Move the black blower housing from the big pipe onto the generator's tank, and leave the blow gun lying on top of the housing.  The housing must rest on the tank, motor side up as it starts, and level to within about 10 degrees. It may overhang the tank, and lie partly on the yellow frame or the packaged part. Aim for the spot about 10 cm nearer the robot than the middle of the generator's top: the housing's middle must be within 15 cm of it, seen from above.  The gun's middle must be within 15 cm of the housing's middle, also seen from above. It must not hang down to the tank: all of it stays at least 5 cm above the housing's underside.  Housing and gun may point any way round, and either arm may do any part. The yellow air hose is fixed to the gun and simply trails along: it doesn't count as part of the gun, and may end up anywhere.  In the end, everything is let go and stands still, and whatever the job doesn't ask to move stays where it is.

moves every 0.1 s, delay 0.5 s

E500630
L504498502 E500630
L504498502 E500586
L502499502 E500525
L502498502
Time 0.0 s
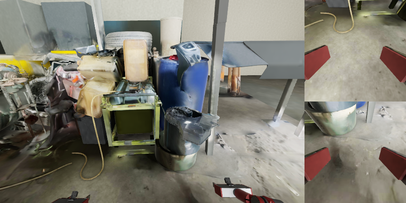C523 R606698387500567574600502499092e609660254 L392707375499566575600501500092e388662241 E500529

L503498502
R500493500e500493500 L502492501e500493501
R500486500e500486500 L501486500e500486500
R500482500e500482500 L500482500e500482500
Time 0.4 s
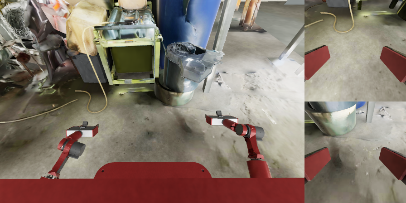C549 R606691384500567574600502499092e609653251 L392700372499566575600501500092e388655238 E500548

R500482500e500482500 L500482501e500482501
R500482500e500482500 L500482501e500482501
R500482500e500482500 L501482500e500482500
R500482500e500482500 L501482500e500482500
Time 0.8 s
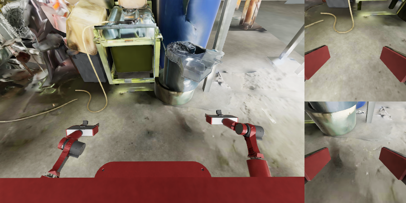C549 R606692384500567574600502499092e609653251 L392700372500566575600501500092e388655238 E500549

R500482500e500483500 L500482501e500483501
R500483500e500483500 L500482501e500483501
R500483500e500482500 L501482500e500482500
R500482500e500482500 L501482500e500482500
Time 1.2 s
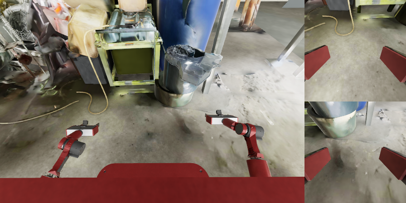C549 R606692384500567574600502499092e609653251 L392700372500566575600501500092e388655238 E500549

R500482500e500482500 L500482501e500482501
R500482500e500482500 L500482501e500482501
R501482500e500482500 L501481500e500482500
R500482500e500482500 L500481500e500483500
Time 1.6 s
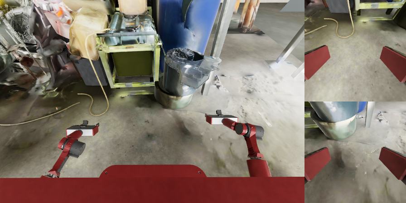C549 R606692384500567574600502499092e609653251 L392700372500566575600501500092e388655238 E500549

R500482500e500483500 L500482501e500483500
R500482500e500482500 L501482501e500483501
R500482500e500482500 L501482500e500482500
R500482500e500482500 L500482500e500482500
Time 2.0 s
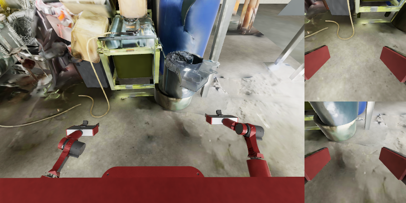C549 R606692384500567574600502499092e609653251 L392700372500566575600501500092e388655238 E500549

R500482500e500482500 L500482501e500482500
R500482500e500482500 L501482501e500482501
R500483500e500483500 L501482500e500483500
R500483500e500483500 L500482500e500483500
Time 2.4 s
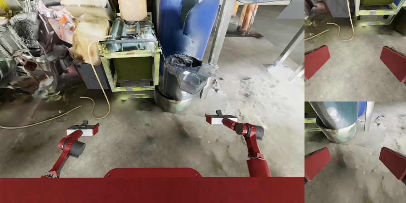C549 R606692384500567574600502499092e609653251 L392700372500566575600501500092e388655238 E500549

R500482500e500482500 L500482501e500482500
R500482501e500482500 L501482501e500482501
R500483500e500482500 L501482500e500482500
R500482500e500482500 L500482500e500482500
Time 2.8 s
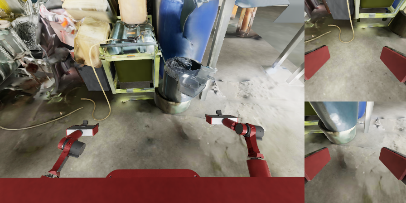C549 R606692383500567574600502499092e609653251 L392700372500566575600501500092e388655238 E500549

R500482500e500482500 L500482500e500482500
R500482500e500483500 L500482501e500483501
R500482500e500483500 L500482501e500483501
R500483500e500482500 L501482500e501482500
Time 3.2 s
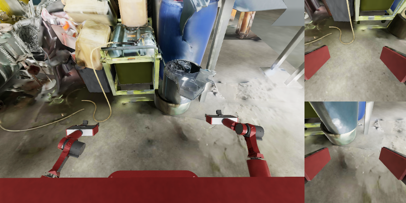C549 R606692383500567574600502499092e609653251 L392700372500566575600501500092e388655238 E500549

R500482500e500482500 L501482500e500482500
R500482500e500482500 L501482501e500482501
R500482500e500482500 L500482501e500482501
R500482500e500482500 L500482500e500482500
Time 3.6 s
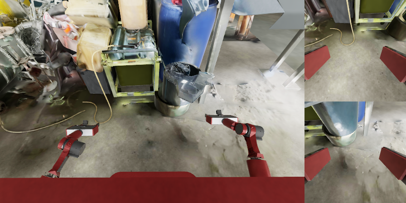C549 R606692383500567574600502499092e609653251 L392700372500566575600501500092e388655238 E500549

R500482500e500483500 L500482500e500483500
R500482500e500483500 L501482501e500483500
R500483500e500482500 L501482501e500482501
R500482500e500482500 L500481500e500482500
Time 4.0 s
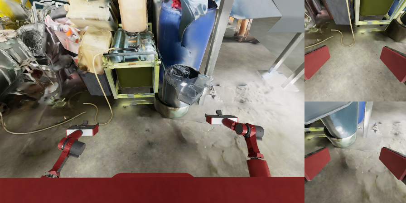C549 R606692383500567574600502499092e609653251 L392700372500566575600501500092e388655238 E500549

R500482500e500482500 L500482500e500482500
R500483500e500482500 L501483500e500482500
R500486500e500487500 L500486501e500487501
R500493500e500494500 L500493501e500494501
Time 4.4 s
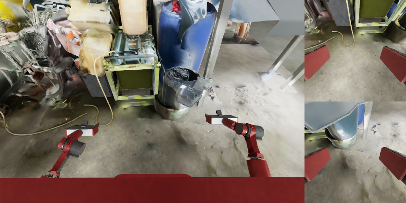C549 R606692383500567574600502499092e609653251 L392700372500566575600501500092e388655238 E500549

Re500497500 Le500497500
Re500497500 Le500497500
Re500497500 Le500497500
Re500497500 Le501497500
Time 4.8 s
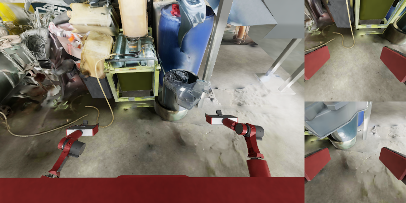C549 R606691383500567574600502499092e609654251 L392699372500566575600501500092e388656238 E500549

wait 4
R501499498 L505496499500502500500
R502497495500499500500 L510493499499505501500
R505494488499496500500 L520486499498510502500
R508491483499495499500 L528478500498514503500
R511488477499494499500 L537472499497518503500
R512486471498492499500 L543468498497522503500
R514484467498491499500 L544467499497523504500
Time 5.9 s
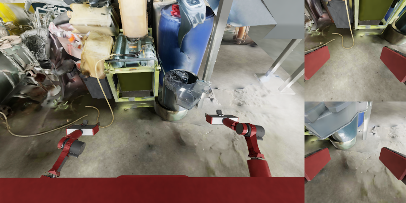C549 R606690383499567574600502499092e611653249 L395698372502567574600501497092e386655240 E500549

R515483465498491499500 L544467499496522504500
R517483463498491499500 L545465499497522504500
R516483464498491499500 L545465499497522504500
R515483464498490499500 L544466499497522504500
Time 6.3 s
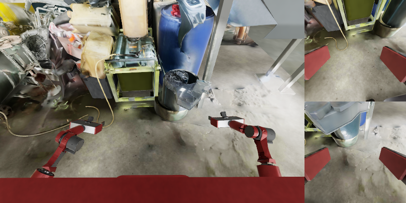C549 R609686373492569572600501509092e620652242 L410687372518570569595504470092e376652248 E500549

R515483464498490499500 L544465499497522504500
R516484465498491499500 L544465499497522504500
R516483465498491499500 L545463501497522504500
R516483464498491499500 L545464500497522504500
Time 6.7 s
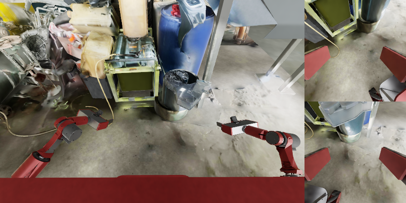C549 R616678358483571569597501523092e634648232 L430673371535575556580507440092e368645266 E500549

R515483463498490499500 L545463499497523503500
R515483464498490499500 L545463499497523503500
R515483465498491499500 L545464499497522504500
R514484466498491499500 L546463499496522504500
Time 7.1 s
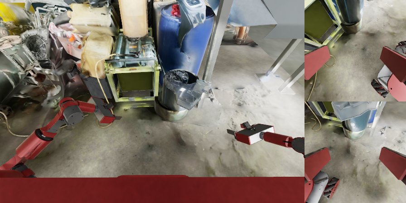C549 R622671342475573564593501537092e648639220 L448659370546581538555508417092e369634289 E500549

R513486468498492499500 L545464498497522503500
R511488473499494499500 L540468498497519503500
R509490479499495499500 L535472498497516503500
R506494486499496500500 L523482500498511502500
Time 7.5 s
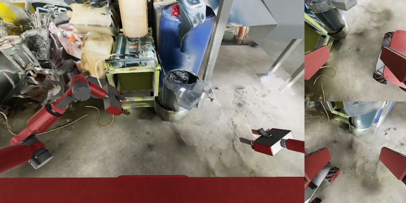C549 R628663327467575557587500550092e660628209 L468645369550585516523505403092e379618309 E500549

R503496491 L515487500499506501500
R501499496 L506494499
L502498499
hold
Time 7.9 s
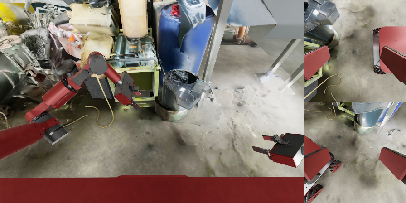C549 R633658316462576553581500558092e665619201 L485632368548588497493501400092e394603323 E500549

hold
B504502500
B509504500
B514505500
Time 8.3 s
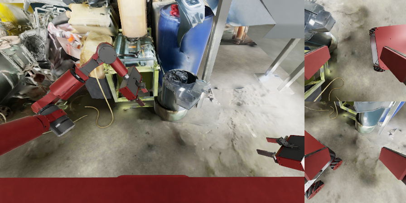C549 R634657313461576552580501559092e666617199 L489628368547588494488500401092e401597326 E500549

B517507500
B518507499
B518507499
B518507499
B517507499
B517508499
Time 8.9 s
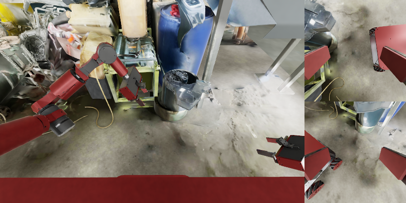C549 R634657313461576552580501559092e666617199 L489628368547588494488500401092e401597326 E500549

B517508499
B518508500
B518508500
B518507499
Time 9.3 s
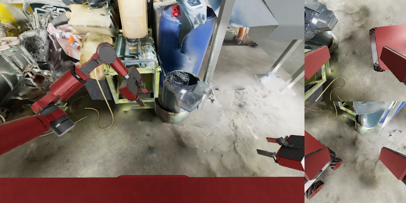C549 R634657313461576552580501559092e666617198 L489628368547588494488500401092e401597326 E500549

B518507499
B518507499
B518508500
B518508499
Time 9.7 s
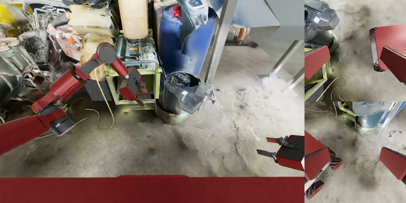C549 R634657313461576552580501559092e666617198 L489628368547588494488500401092e401597326 E500549

B518508499
B518508500
B517507499
B517507499
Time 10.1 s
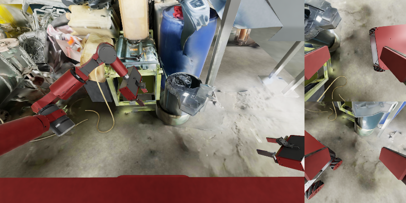C549 R634657313461576552580501559092e666617198 L489628368547588494488500401092e401597326 E500549

B517507499
B518507499
B518508499
B518508499
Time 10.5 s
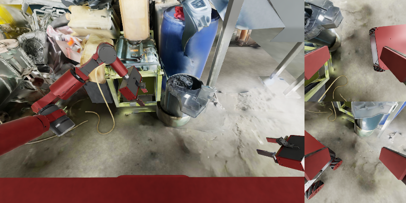C549 R634657313461576552580501559092e666617198 L489628368547588494488500401092e401597326 E500549

B518508499
B518508499
B518507499
B518507499
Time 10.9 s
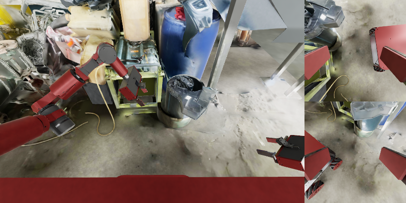C549 R634657313461576552580501559092e666617198 L489628368547588494488500401092e401597326 E500549

B518507499
B517508499
B517508499
B517508499
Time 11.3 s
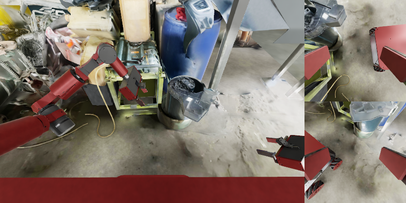C549 R634657313461576552580501559092e666617199 L489628368547588494488500401092e401597326 E500549

B518507499
B518507499
B518507499
B518508499
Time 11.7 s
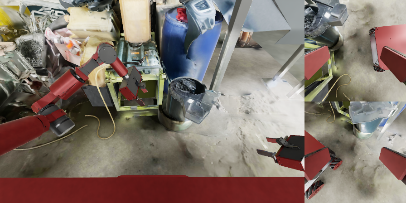C549 R634657313461576552580501559092e667617199 L489628368547588494488500401092e401597326 E500549

B518508499
B518508500
B518507499
B518507499
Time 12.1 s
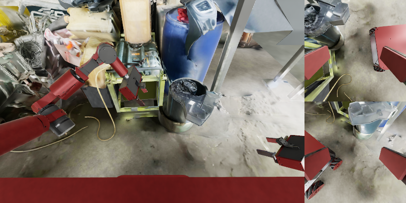C549 R634657313461576552580501559092e666617199 L489628368547588494488500401092e401597326 E500549

B517507499
B517508499
B517508499
B518508499
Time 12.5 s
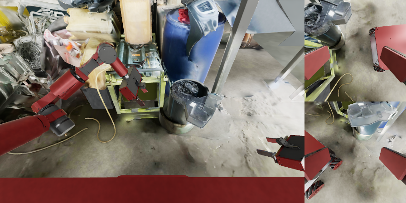C549 R634657313461576552580501559092e666617198 L489628368547588494488500401092e401597326 E500549

B518507499
B518507499
B518507499
B518508499
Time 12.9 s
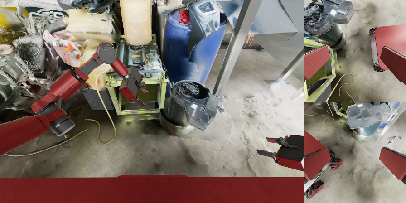C549 R634657313461576552580501559092e666617199 L489628368547588494488500401092e401597326 E500549

B518508499
B518508499
B518507499
B517507499
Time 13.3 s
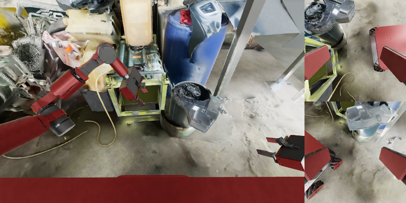C549 R634657313461576552580501559092e666617199 L489628368547588494488500401092e401597326 E500549

B517507499
B517508499
B518508499
B518508499
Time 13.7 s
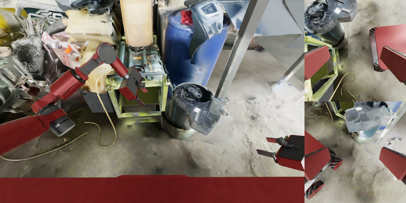C549 R634657313461576552580501559092e666617198 L489628368547588494488500401092e401597326 E500549

B518507499
B518507499
B518507499
B518508499
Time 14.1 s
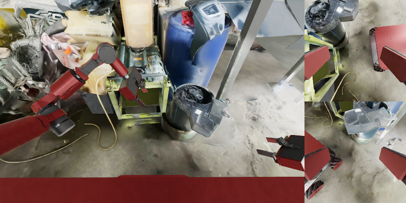C549 R634657313461576552580501559092e666617199 L489628368547588494488500401092e401597326 E500549

B518508499
B518508499
B517508499
B517507499
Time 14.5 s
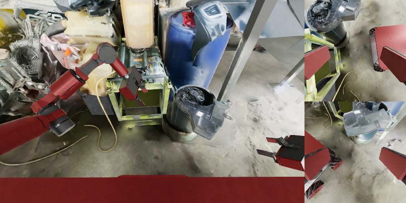C549 R634657313461576552580501559092e666617199 L489628368547588494488500401092e401597326 E500549

B517507499
B518507499
B518507500
B518508499
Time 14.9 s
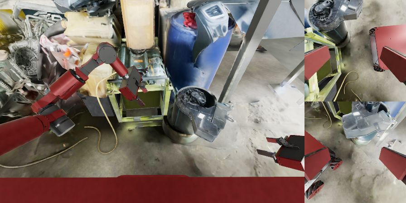C549 R634657313461576552580501559092e666617198 L489628368547588494488500401092e401597326 E500549

B518508499
B518508499
B518508499
B518507499
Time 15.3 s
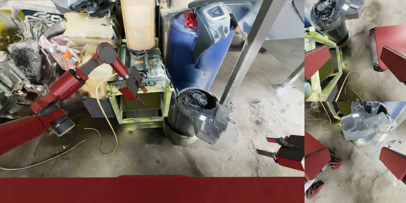C549 R634657313461576552580501559092e666617198 L489628368547588494488500401092e401597326 E500549

B517507499
B517507499
B517508499
B518508499
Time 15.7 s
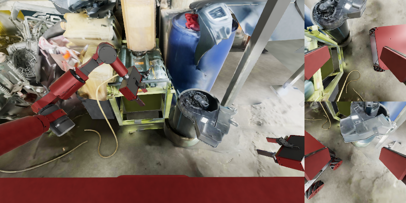C549 R634657313461576552580501559092e666617198 L489628368547588494488500401092e401597326 E500549

B518508499
B518507499
B518507499
B518507499
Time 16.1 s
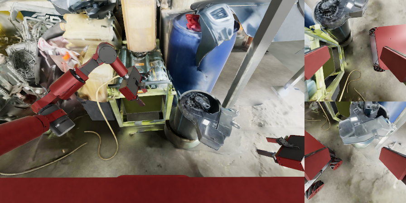C549 R634657313461576552580501559092e666617199 L489628368547588494488500401092e401597326 E500549

B518508499
B518508499
B518508499
B518508499
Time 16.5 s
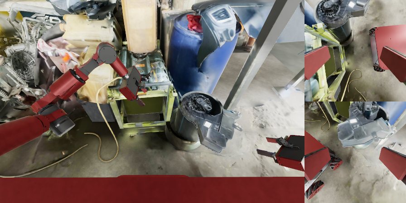C549 R634657313461576552580501559092e666617199 L489628368547588494488500401092e401597326 E500549

B517507499
B517507499
B517507500
B518507499
